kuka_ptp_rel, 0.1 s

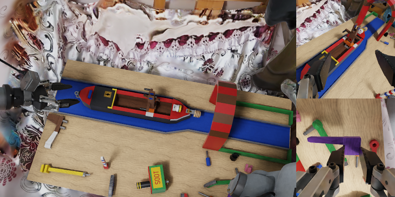R joints -100 -67 45 141 -67 25 -15, 259 -185 219, 11 2 -99, -91 40 -9, 23. L joints -24 -14 67 -79 -77 18 65, 519 288 367, 28 -84 -47, -81 -47 34, 65. Camera 106 59 1290, 40 1 -92, 3 -100 0

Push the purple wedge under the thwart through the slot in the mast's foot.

R: PTP_REL {A1 0.52, A2 -0.80, A3 1.86, A4 -0.04, A5 3.09, A6 -0.04, A7 -1.46}
R: GRIP(0.0)
L: PTP_REL {A1 2.38, A2 -0.26, A3 -2.72, A4 -0.60, A5 0.20, A6 1.52, A7 0.27}
L: GRIP(42.1)
